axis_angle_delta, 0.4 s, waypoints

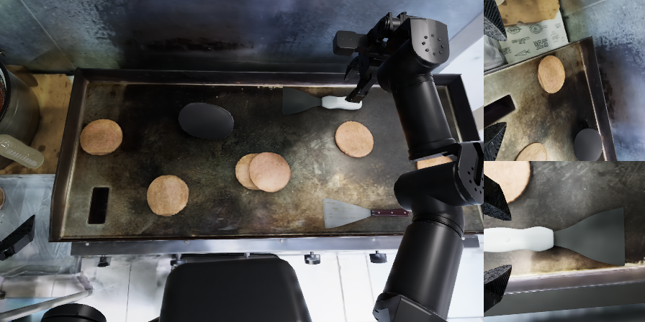R 607 -359 73, 2 8 -100, 100 -8 1, 58. L 265 438 169, 74 -32 -59, -40 -92 0, 95. Camera 150 1 801, 31 -5 -95, -2 -100 5

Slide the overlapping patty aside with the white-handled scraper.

right position: -0.3 0.7 -5.1; rotation: 0.42 0.61 -0.68 0.7; gripper: 5.2
